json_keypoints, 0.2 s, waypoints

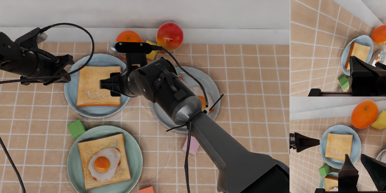R 430 55 70, 29 34 -90, 20 -94 -29, 39. L 452 208 55, 18 -39 -91, 25 -87 42, 0. Camera 157 -13 757, 34 2 -94, 5 -100 -1
{"right": {"points": [395.2, 14.4, 177.5, 424.0, 82.5, 78.4, 435.5, 27.1, 61.3]}, "left": {"points": [431.0, 254.5, 164.0, 454.8, 199.4, 59.6, 449.8, 216.9, 51.2]}}

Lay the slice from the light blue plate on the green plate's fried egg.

{"right": {"points": [404.8, 10.7, 166.7, 434.5, 77.6, 68.3, 444.9, 30.6, 52.5]}, "left": {"points": [430.3, 250.5, 164.0, 453.6, 195.4, 59.5, 448.9, 213.0, 51.1]}}
